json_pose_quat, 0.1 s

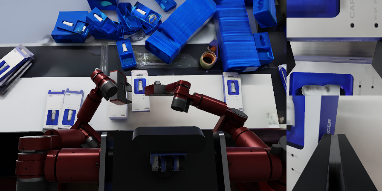R 363 18 94, 15 47 -87, 11 -88 -46, 0. L 362 139 95, 1 -40 -92, -100 -3 0, 78. Camera -16 48 1285, 29 1 -96, -1 -100 -1
{"right": {"position": [0.363, 0.018, 0.094], "rotation": [0.239, -0.966, -0.037, -0.087], "gripper": 0.000}, "left": {"position": [0.362, 0.139, 0.095], "rotation": [0.144, 0.704, -0.681, 0.145], "gripper": 0.078}}

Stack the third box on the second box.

{"right": {"position": [0.360, 0.033, 0.095], "rotation": [0.243, -0.965, -0.037, -0.087]}, "left": {"position": [0.360, 0.152, 0.095], "rotation": [0.145, 0.703, -0.680, 0.147]}}
